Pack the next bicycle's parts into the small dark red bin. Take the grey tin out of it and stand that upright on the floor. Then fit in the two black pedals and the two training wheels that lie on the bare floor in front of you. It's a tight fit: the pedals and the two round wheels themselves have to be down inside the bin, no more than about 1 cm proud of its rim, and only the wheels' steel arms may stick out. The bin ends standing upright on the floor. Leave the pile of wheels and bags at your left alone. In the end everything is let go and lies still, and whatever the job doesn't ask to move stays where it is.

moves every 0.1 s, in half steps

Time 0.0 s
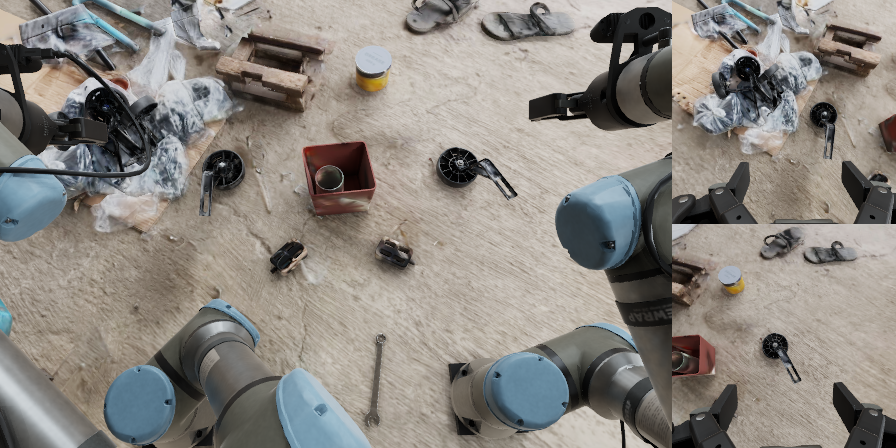C566 R586643360496587549600503503088 L399648352496589546600500507088

R477518505496500499460 L516524495494508504492
R456534511492500499460 L533546490489516507492
R418564519485500499460 L563586481481532513493
R399580523482500498460 L578606476476540515500
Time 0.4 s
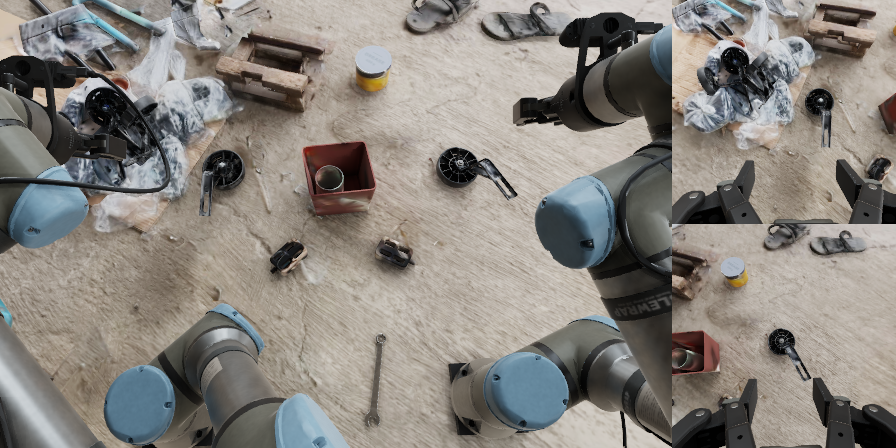C566 R579648362496589546600503503055 L404655351497591541600504499079

R379594527478500497475 L592624472471548516500
R378594529478500497484 L592624472472548514500
R378596529477500499494 L592626472473548512500
R379596527479498499500 L592626472473548510500
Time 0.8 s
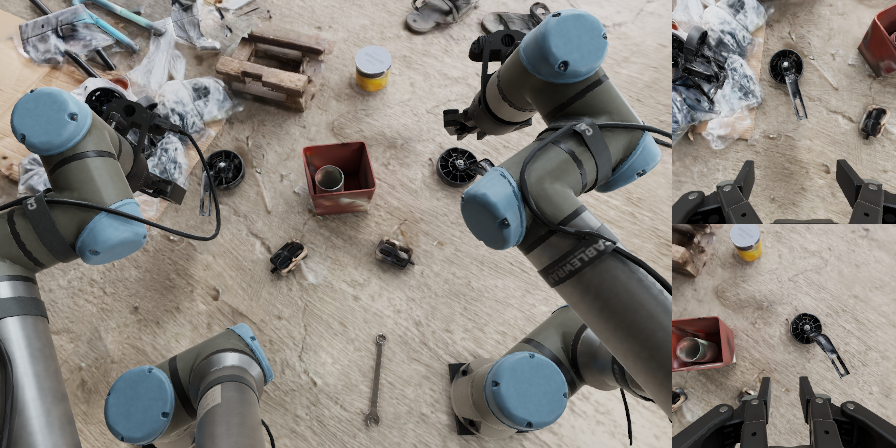C566 R558665367498594533600501503030 L421678345498597526594510468080

R379594527479498499500 L592626472472550507500
R377594526480500497500 L592628472471550505500
R377594528478500497500 L585618474473546504500
R377592528477500499500 L578608476476542502500
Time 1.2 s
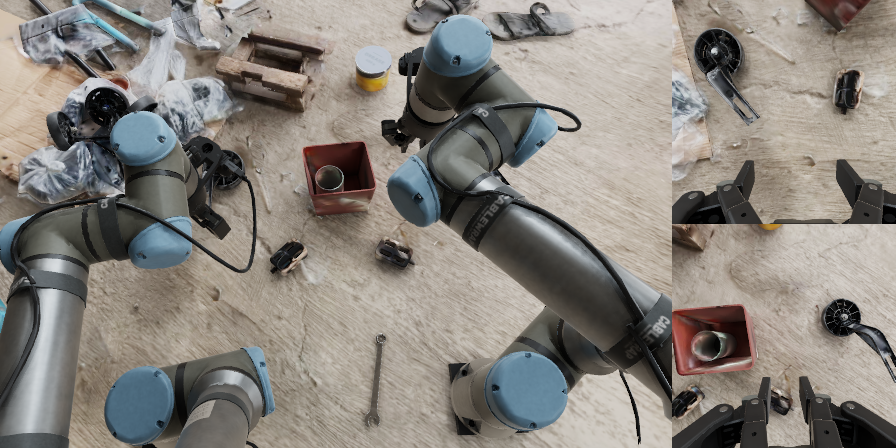C566 R533684372499598519600500503030 L439702340500600507578504437080

R377592528477498499500 L557578481483532501500
R377592526479500499500 L542558487487524500500
R386586525482500498500 L519526494496512501500
R397578524482500498500 L510512497
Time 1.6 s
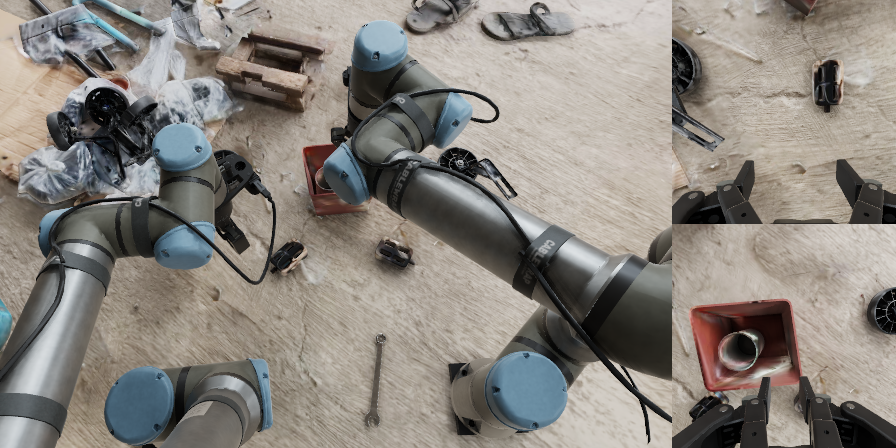C566 R512700376500600506600500503030 L445712338500600500569500427080

R424558519485500499500
R443542512490500499500
R473520506
R486508504
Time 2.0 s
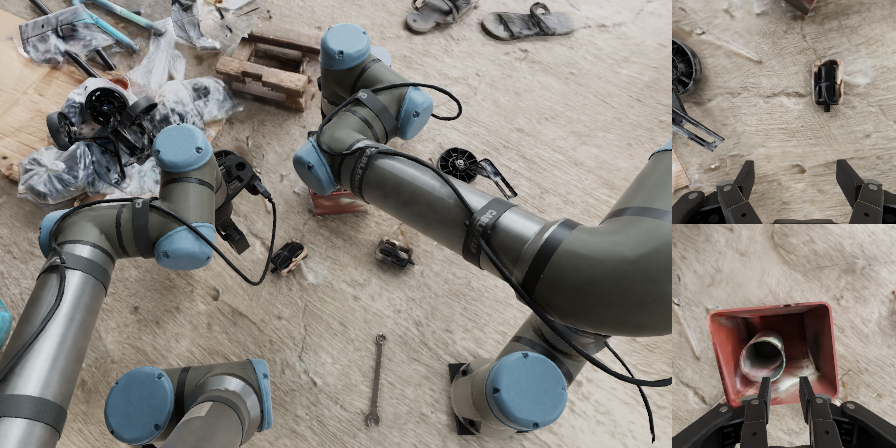C566 R503707379501600500600499503030 L446712338500600500568500427080

hold
hold
R499524502
R499546502
R501572503
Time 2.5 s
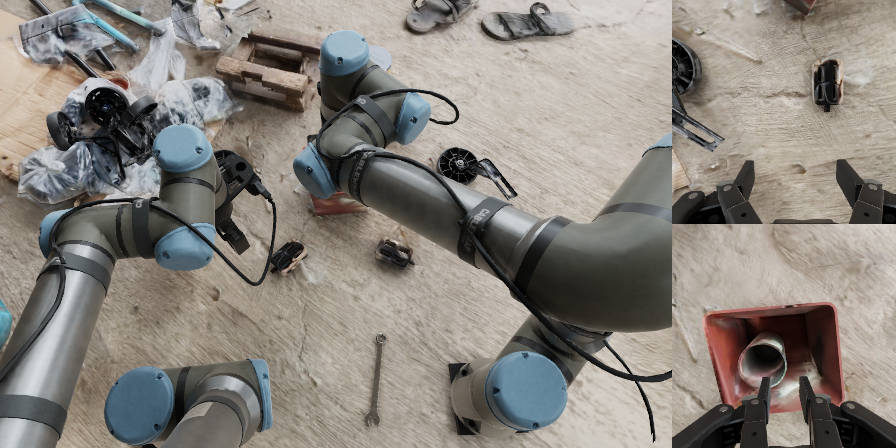C566 R503712379500600500600500504030 L446712338500600500568500427080

R501580503
R503572503
R501558503
R502544501
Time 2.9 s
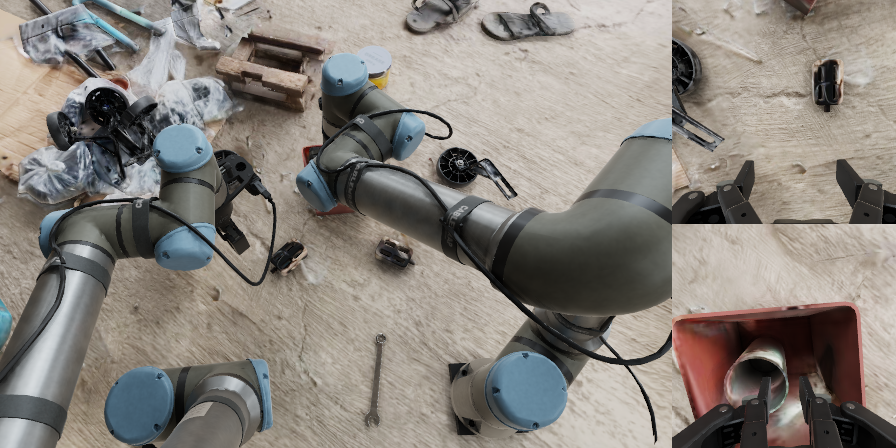C566 R503723379500600500600500504030 L446712338500600500568500427080

R500540500
R503524499
R500512500
hold
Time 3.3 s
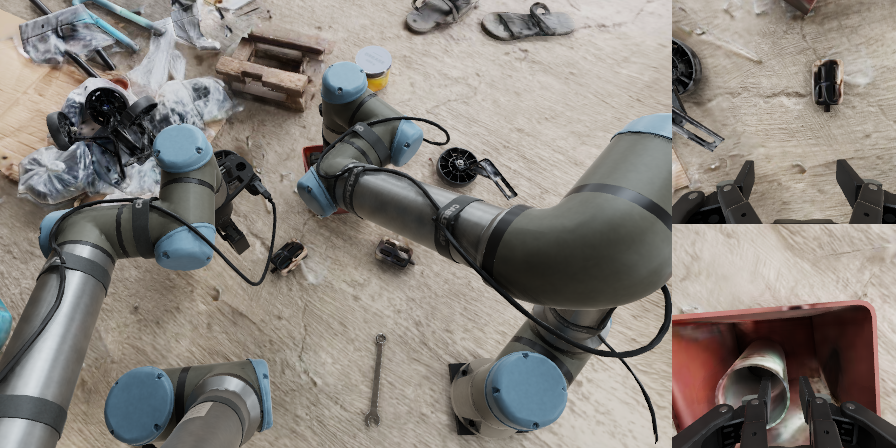C566 R503727379501600500600499504030 L446712338500600500568500427080

hold
hold
hold
R500500500499500502470
R502500501499500502470
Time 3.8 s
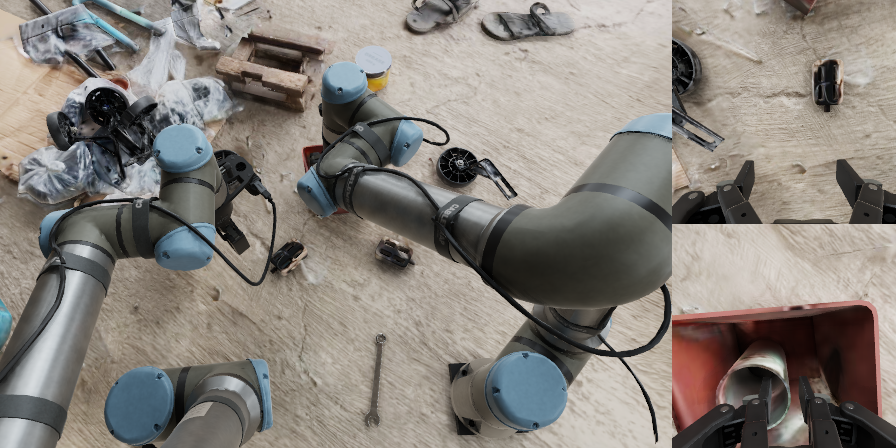C566 R503727379500600500600500503029 L446712338500600500568500427080

R502500501500500500471
R503500499500500500488
R501500498500500500495
R500498500500500500495
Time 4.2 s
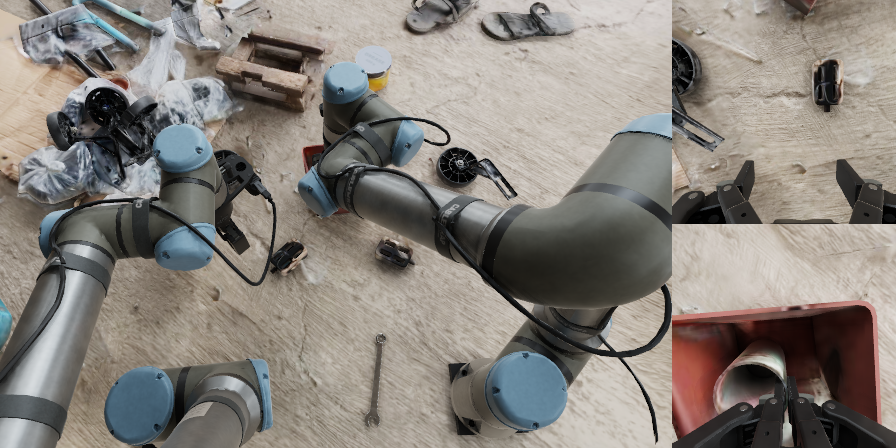C566 R503727380500600500600500503006 L446712338500600500568500427080

R500470500500500500495
R500440500
R497386501
R497358501
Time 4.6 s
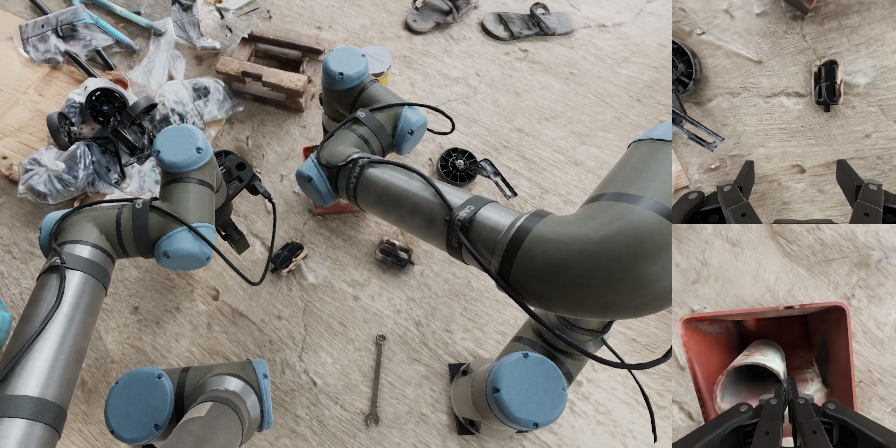C566 R503715379501600500600499503006 L446712338500600500568500427080

R501336504
R506338508
R537366542
R566396573
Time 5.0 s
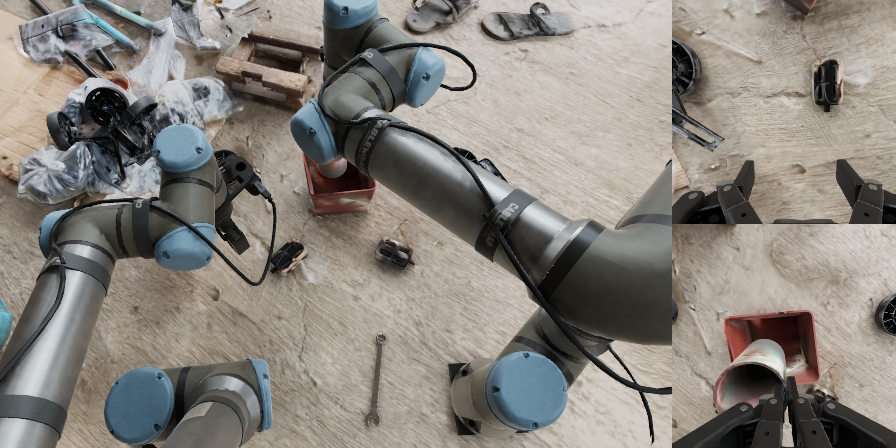C566 R507689383500600500600500504006 L446712338500600500568500427080

R598450605
R603482613
R610506619
R609504621
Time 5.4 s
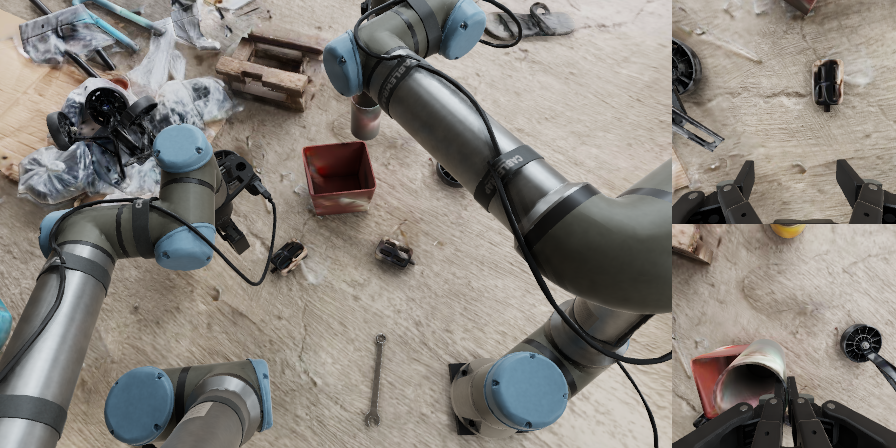C566 R525685403500600500600500503006 L446712338500600500568500427080

R609504621
R610504619
R606524616
R604542611
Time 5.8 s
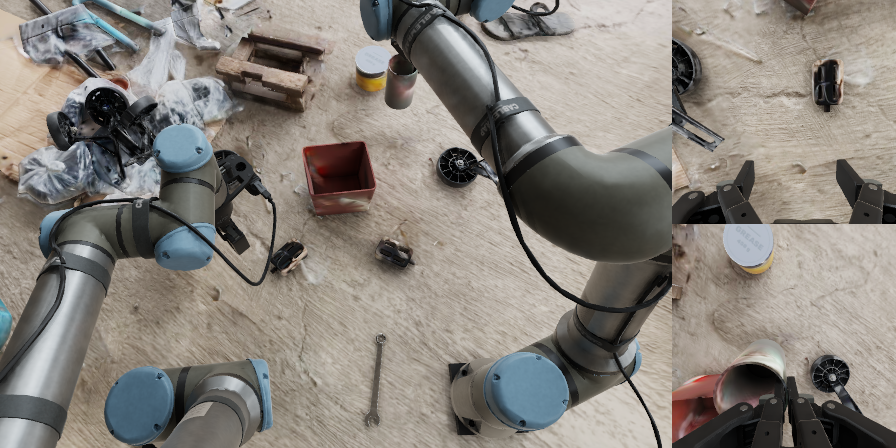C566 R545687424500600500600500503006 L446712338500600500568500427080

R572590579
R545624549
R516652516
R508652507
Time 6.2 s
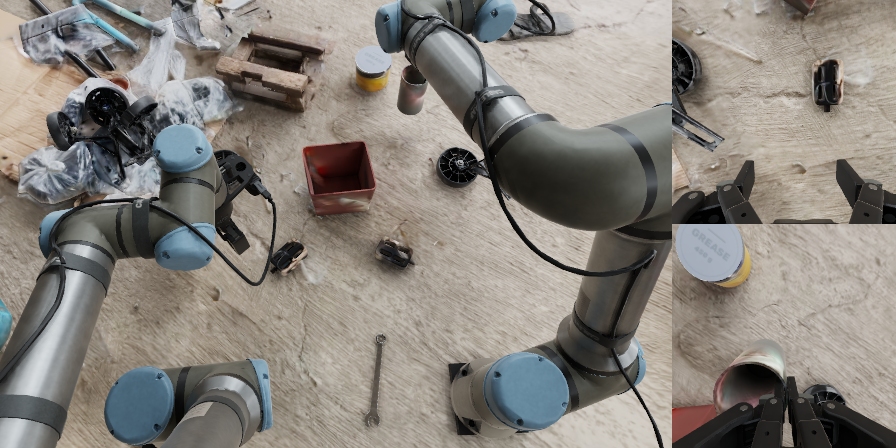C566 R553709433500600500600500503006 L446712338500600500568500427080

R502626501
R500600500
R499564502
R500550500
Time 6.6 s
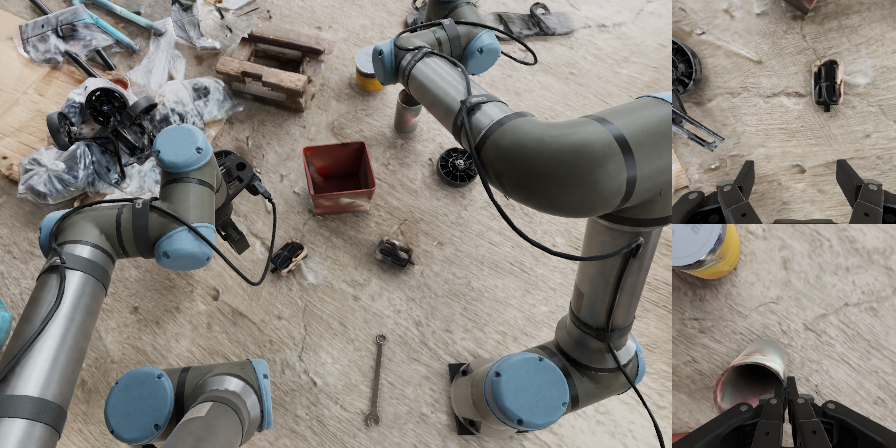C566 R553725433500600500600500503006 L446712338500600500568500427080

R500524500
R500512500
hold
hold
hold
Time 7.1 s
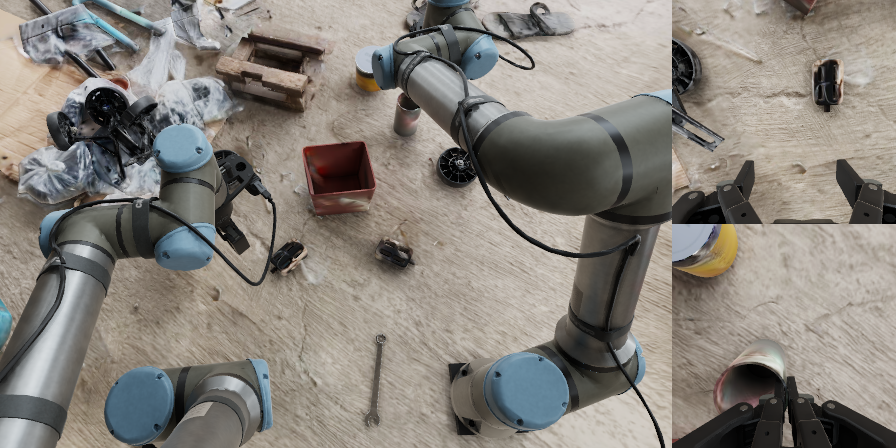C566 R553728433500600500600500503006 L446712338500600500568500427080

R500500500500500500523 L520508503
R500500500500500500523 L539516503
R500500500500500500523 L573532503
R500500500500500500511 L592540502
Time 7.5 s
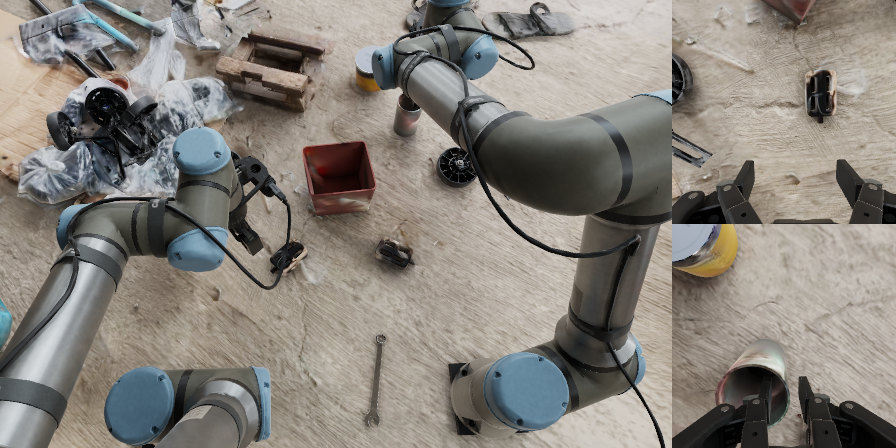C566 R553728433500600500600500503029 L454715338500600500568500427080

R500474500 L599544502
R500446500 L588538502
R500432500 L564526505
R499436502 L547518503
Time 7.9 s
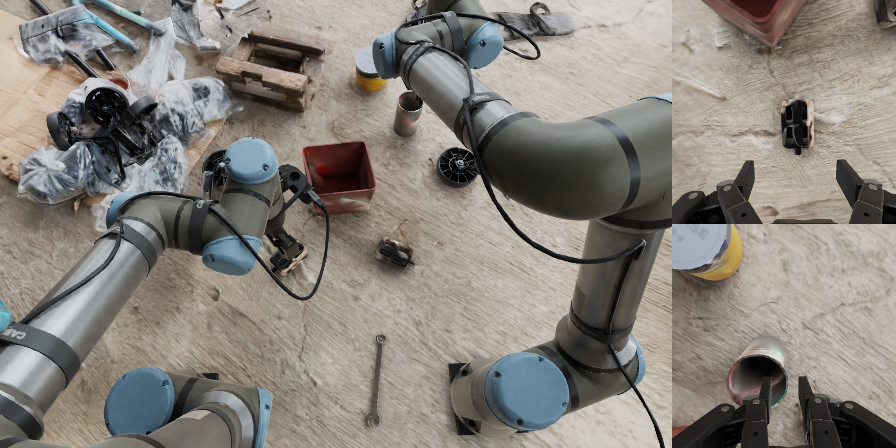C566 R553720433500600499600500503029 L468722338500600500568500427080

R500464500 L522508503
R499480502 L509504503
R500496500 L501500503
hold
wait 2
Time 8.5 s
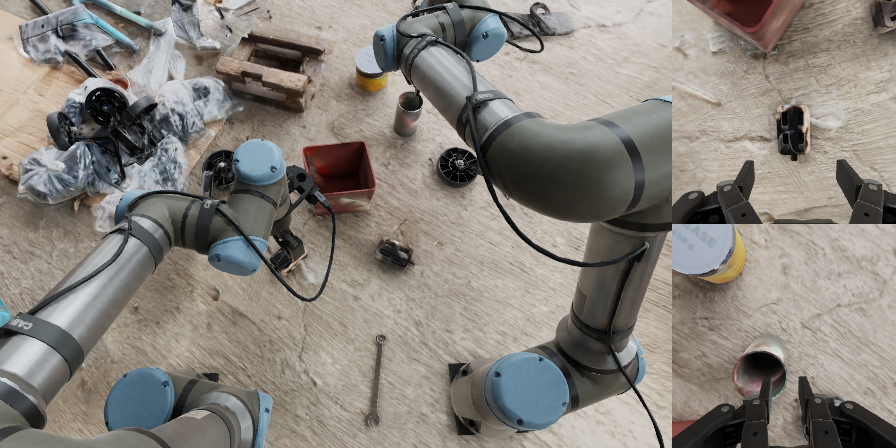C566 R553717433500600500600500503029 L470723338500600500568500427080

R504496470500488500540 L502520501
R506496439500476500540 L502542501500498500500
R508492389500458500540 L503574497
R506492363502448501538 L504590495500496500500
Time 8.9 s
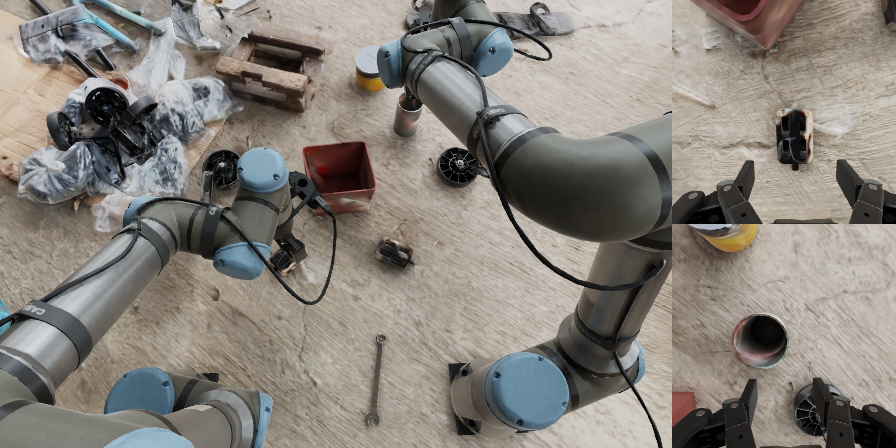C566 R554716420500600500598500520061 L471731339500600500569500428080

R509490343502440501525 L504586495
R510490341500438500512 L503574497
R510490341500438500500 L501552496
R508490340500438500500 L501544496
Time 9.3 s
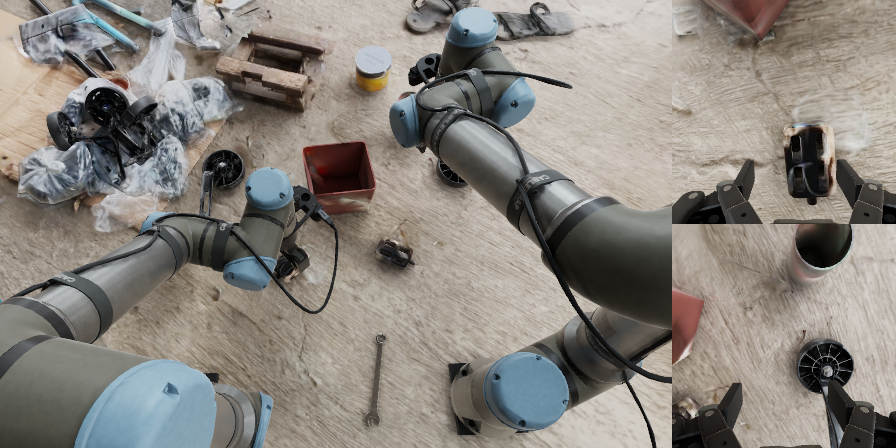C566 R556715391500600500583500556080 L471743339500600501570500428080

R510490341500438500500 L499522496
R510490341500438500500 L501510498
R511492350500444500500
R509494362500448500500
